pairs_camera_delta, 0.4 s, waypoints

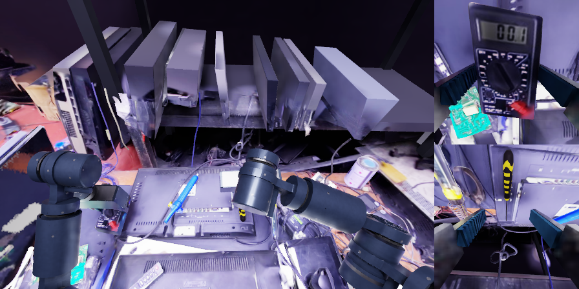R 87 148 682, 0 39 92, -100 5 -2, 63. L -336 211 670, 2 55 84, 100 2 -4, 73. Base. Camera 719, -1 -73 -68

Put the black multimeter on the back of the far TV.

R: position x=+0 y=+0 z=+0 rotation rx=-0.1 ry=-0.7 rz=+0.1 | L: position x=+80 y=-32 z=+37 rotation rx=-1.4 ry=+3.3 rz=+3.0 grip=-10 | base forward=-1 left=+0 turn_left=+0.0
